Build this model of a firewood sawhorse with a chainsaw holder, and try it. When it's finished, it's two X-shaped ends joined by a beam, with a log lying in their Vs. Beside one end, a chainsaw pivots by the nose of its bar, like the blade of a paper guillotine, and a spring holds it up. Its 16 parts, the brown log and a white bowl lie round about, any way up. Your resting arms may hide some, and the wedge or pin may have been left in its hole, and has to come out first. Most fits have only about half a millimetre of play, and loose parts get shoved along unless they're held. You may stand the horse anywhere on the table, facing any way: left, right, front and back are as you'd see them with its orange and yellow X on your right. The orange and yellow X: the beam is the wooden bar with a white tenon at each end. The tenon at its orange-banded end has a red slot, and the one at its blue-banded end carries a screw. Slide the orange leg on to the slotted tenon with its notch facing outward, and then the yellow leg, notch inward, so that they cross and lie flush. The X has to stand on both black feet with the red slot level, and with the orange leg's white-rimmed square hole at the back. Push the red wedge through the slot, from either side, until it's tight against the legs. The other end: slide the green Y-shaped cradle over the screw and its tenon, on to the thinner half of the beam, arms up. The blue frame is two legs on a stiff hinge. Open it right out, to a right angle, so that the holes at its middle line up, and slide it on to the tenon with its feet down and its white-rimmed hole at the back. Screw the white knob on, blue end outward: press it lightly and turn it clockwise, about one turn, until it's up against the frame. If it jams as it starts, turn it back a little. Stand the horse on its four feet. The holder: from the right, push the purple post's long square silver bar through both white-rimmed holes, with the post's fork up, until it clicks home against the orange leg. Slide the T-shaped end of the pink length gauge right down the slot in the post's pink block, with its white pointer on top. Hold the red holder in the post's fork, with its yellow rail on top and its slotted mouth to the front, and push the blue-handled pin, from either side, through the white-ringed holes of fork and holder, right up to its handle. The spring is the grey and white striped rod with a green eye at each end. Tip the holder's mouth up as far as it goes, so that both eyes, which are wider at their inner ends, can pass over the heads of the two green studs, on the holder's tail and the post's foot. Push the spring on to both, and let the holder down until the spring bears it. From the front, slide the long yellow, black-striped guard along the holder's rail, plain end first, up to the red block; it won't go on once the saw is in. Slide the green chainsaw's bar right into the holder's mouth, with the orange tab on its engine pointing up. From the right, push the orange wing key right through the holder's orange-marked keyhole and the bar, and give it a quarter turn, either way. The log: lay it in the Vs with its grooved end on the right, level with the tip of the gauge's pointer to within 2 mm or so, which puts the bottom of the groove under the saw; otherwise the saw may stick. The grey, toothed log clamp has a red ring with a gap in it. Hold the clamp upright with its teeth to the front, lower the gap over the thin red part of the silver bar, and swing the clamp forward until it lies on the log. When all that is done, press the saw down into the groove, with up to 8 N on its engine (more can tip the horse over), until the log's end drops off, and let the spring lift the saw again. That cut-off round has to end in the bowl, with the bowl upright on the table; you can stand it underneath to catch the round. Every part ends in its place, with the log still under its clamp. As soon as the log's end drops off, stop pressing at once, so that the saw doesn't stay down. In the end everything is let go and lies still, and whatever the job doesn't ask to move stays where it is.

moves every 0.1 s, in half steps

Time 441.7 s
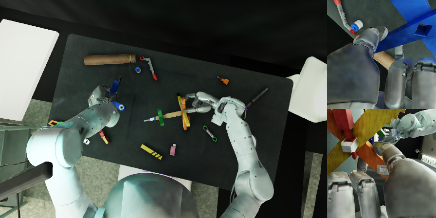C587 R527795270411522459517433428023e591752191 L444802289536592514411529536024e428681237

L526476490495470483490e495480491
L527476488494470482490
L524476486492470481490
L523476488492470481490
L522480489494472482490
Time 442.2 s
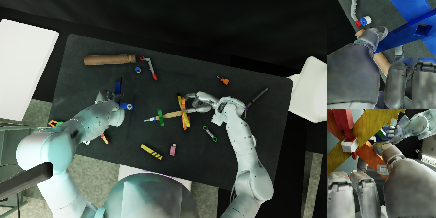C587 R527795270411522459517433428023e591752191 L451796286546587520411545510024e424677235

L520482491493476484490e496486492
L518482491491478482490e502484491
L520482491491478482490
L519486489488476480490
L517486488488478477490
